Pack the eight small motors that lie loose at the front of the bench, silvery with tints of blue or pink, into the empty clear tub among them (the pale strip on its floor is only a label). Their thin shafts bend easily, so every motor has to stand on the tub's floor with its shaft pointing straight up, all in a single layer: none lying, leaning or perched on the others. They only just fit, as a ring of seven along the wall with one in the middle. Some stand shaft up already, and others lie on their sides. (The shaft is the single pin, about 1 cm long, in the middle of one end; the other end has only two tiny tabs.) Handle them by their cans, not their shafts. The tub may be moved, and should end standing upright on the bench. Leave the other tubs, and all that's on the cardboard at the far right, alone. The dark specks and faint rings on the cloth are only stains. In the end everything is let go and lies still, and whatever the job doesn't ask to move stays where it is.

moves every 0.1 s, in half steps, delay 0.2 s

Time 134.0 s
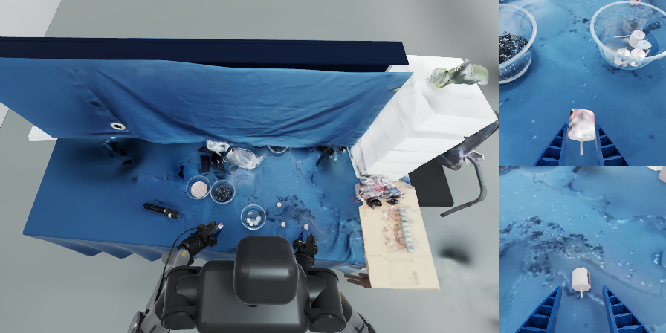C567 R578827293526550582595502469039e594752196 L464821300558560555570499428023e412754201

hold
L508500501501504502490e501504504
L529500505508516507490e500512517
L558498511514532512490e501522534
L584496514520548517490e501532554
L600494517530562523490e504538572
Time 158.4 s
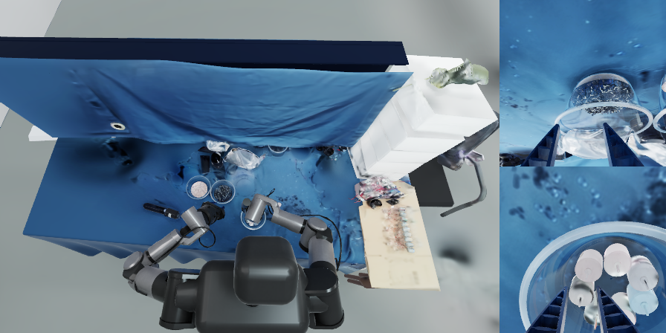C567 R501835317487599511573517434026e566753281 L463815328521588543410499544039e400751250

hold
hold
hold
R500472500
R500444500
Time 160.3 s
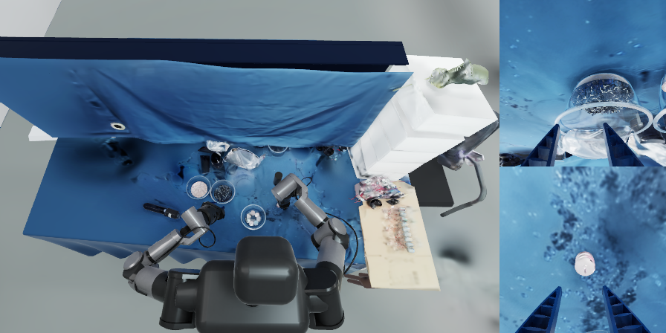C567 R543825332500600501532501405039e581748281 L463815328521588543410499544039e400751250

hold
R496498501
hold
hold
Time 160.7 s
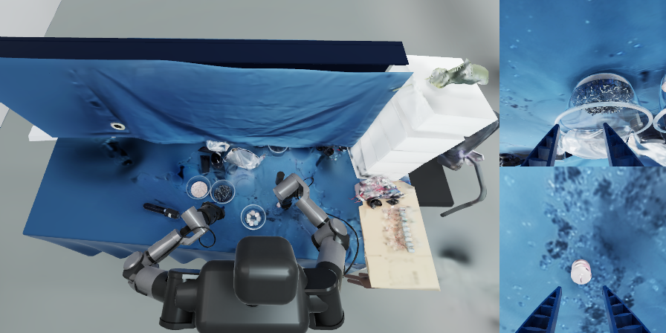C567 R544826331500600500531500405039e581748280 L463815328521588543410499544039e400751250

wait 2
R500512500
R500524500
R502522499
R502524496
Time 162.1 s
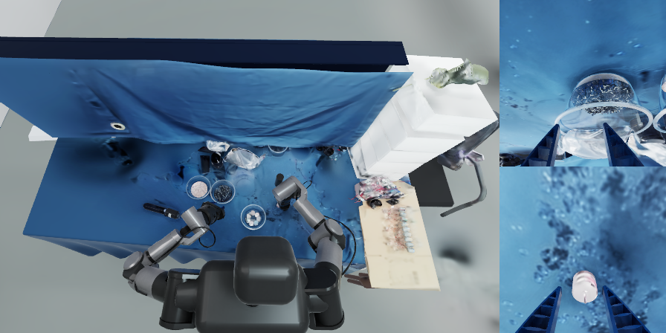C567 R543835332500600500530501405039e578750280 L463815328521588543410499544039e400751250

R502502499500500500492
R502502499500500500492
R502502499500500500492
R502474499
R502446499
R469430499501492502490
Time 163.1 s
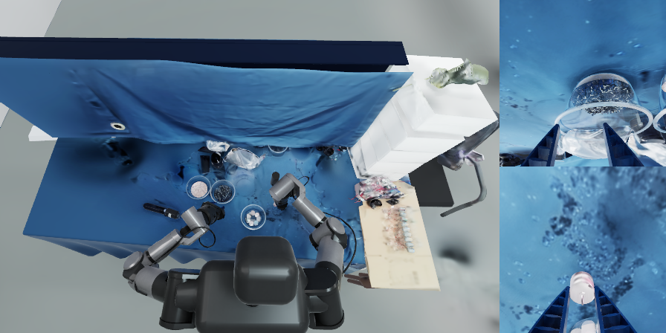C567 R536821330498600500538501407022e579748282 L463815328521588543410499544039e400751250

R483484500e505480514
R508498504
hold
hold
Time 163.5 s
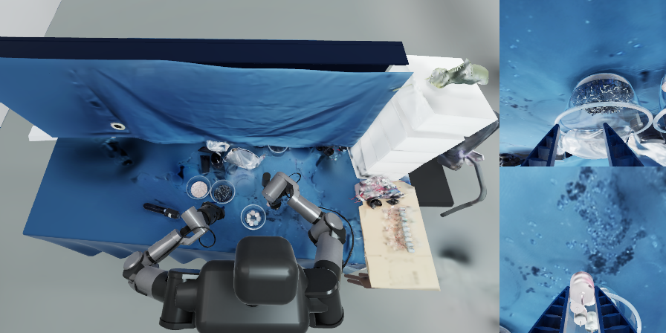C567 R528814328498600501545502411022e577744285 L463815328521588543410499544039e400751250

hold
R483502490500494500490e494500502
R442508466500478500490e476500508
R400516435500462500490e454500512
R388518415499452498490e442498516
R406516416499454496490e445496514
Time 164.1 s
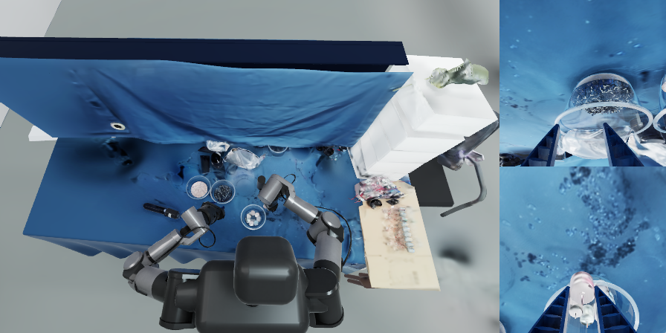C567 R523815326498600501551502414022e575744286 L463815328521588543410499544039e400751250

R442510441500470497490e462496509
R478504474502488499490e485498504
R495502496
R498500501
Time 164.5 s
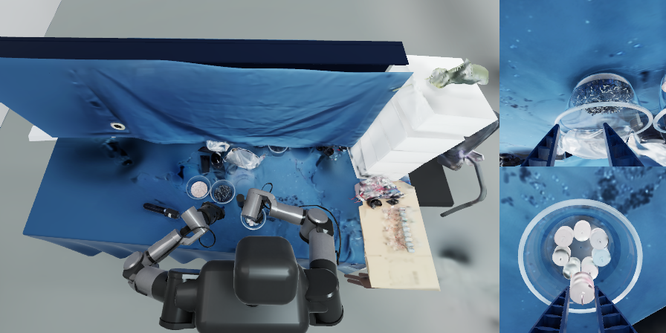C567 R505818309499600500574501432022e566744288 L463815328521588543410499544039e400751250

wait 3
R504510505
R507520510
R510526510
R512528509
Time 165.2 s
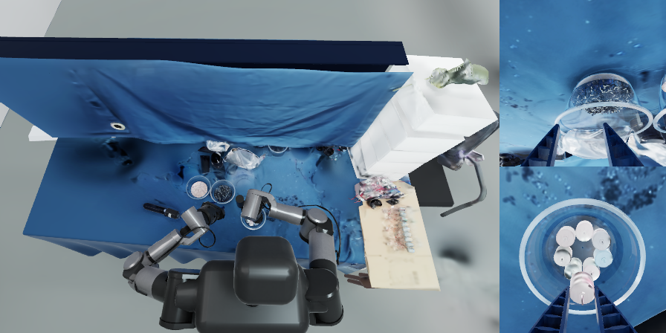C567 R504819310499600501574501433022e565744288 L463815328521588543410499544039e400751250

R510528507
R510528507e500498500
R508518504e500496503
R507518502
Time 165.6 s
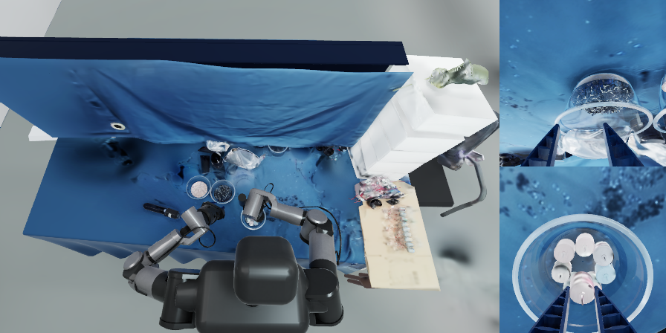C567 R506824312499600501574501433022e566745288 L463815328521588543410499544039e400751250

R501524502
R500530497
R500528497
R500520497
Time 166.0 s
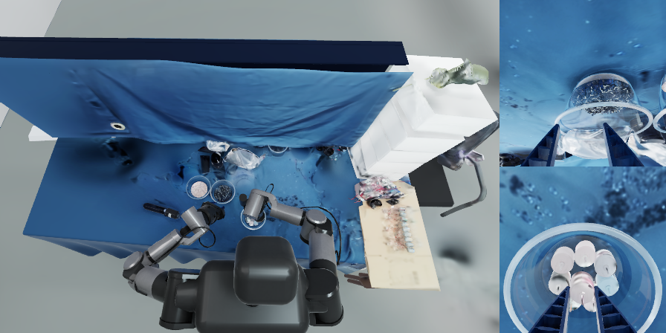C567 R507829313499600501574501433022e565745287 L463815328521588543410499544039e400751250

R500512497
R500506497497500500514
R500504497497500500506
hold
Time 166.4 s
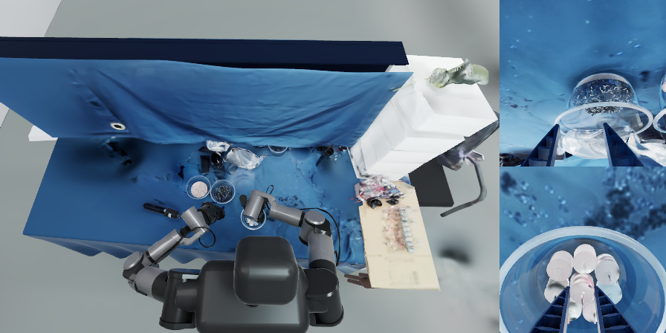C567 R507833313499600500574501433024e564746287 L463815328521588543410499544039e400751250

hold
hold
hold
hold
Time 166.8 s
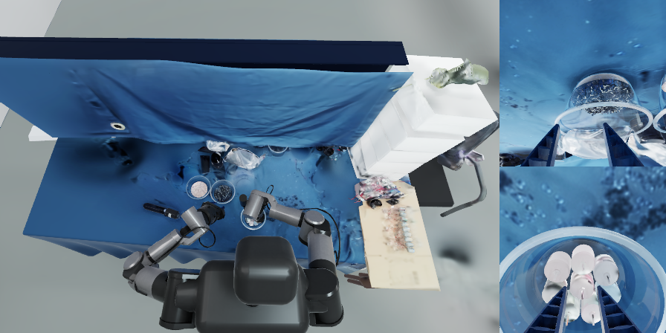C567 R507833312500600500574500433028e564746287 L463815328521588543410499544039e400751250

R500472500
R500444500
R498412501503500500512
R498392497503500500512
R494392489503498500526
R493400480501498502520
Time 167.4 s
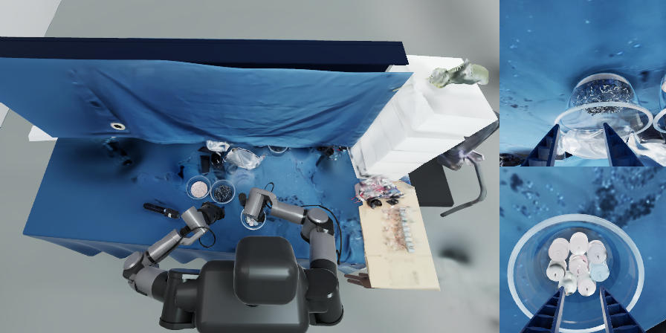C567 R507820311500600499574499432036e567742289 L463815328521588543410499544039e400751250

R491408474501498502510e512438529
R493412475e509428531
R501448492
R501486502
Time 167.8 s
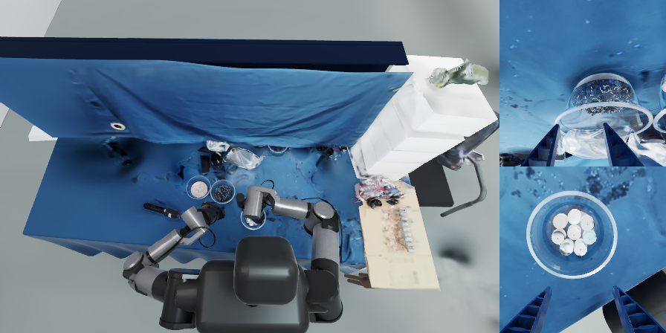C567 R505799305499600498574500432059e569734294 L463815328521588543410499544039e400751250

hold
hold
hold
hold
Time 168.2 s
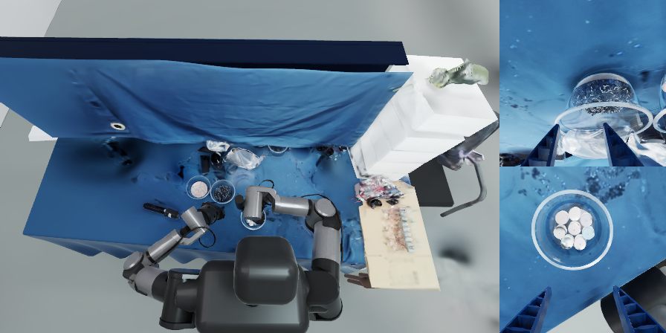C567 R505795305499600500574500433059e569729296 L463815328521588543410499544039e400751250

hold
hold
hold
hold
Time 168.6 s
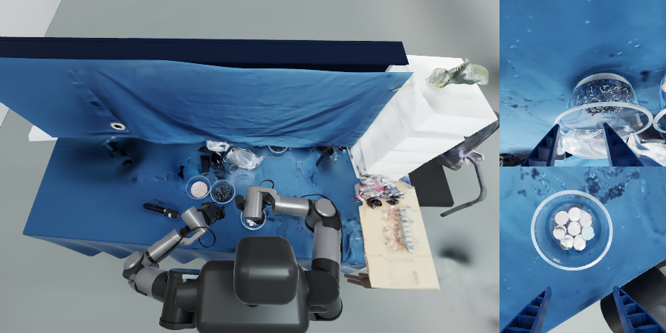C567 R505795305499600500574500433059e569729296 L463815328521588543410499544039e400751250

hold
hold
hold
hold
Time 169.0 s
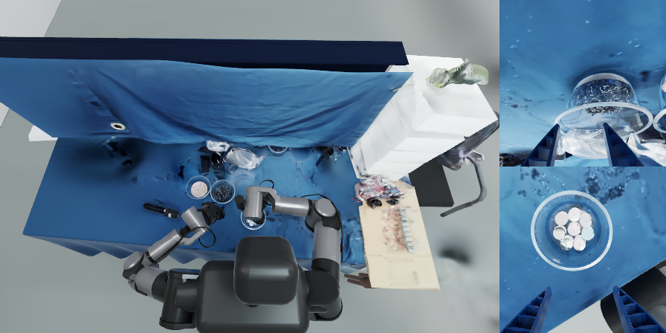C567 R505795305499600500574500433059e569729296 L463815328521588543410499544039e400751250

done
